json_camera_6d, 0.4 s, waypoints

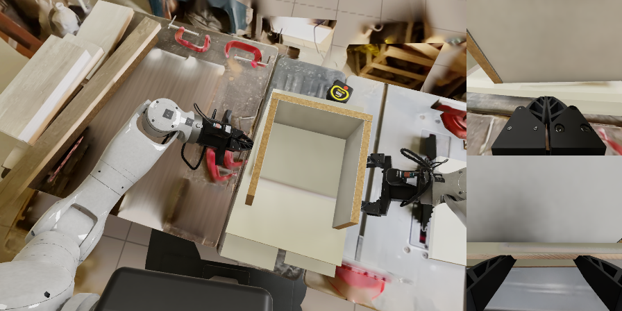R 307 73 789, -81 -2 58, 25 -91 32, 89. L 54 -24 823, 88 24 40, -16 96 -22, 0. Camera 801, 0 -34 -94
{"right": {"position": [0.307, 0.073, 0.789], "rotation": [-0.522, -0.412, -0.747, 0.254, -0.911, 0.325], "gripper": 0.089}, "left": {"position": [0.054, -0.024, 0.823], "rotation": [0.441, -0.125, -0.889, -0.164, 0.962, -0.217], "gripper": 0.000}}

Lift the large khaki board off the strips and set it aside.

{"right": {"position": [0.274, 0.056, 0.780], "rotation": [-0.523, -0.394, -0.756, 0.249, -0.919, 0.307], "gripper": 0.089}, "left": {"position": [0.037, -0.031, 0.810], "rotation": [0.454, -0.095, -0.886, -0.168, 0.967, -0.189], "gripper": 0.000}}
